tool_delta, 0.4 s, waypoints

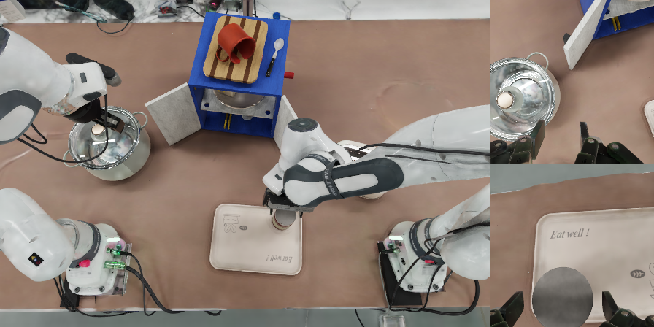R 123 921 172, -3 90 -43, -99 2 11, 85. L -342 664 351, 7 98 16, 92 0 -40, 40. Camera 1036, 0 94 35, 100 0 0

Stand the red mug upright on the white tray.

R479532387485478510500 L500500500500500500499
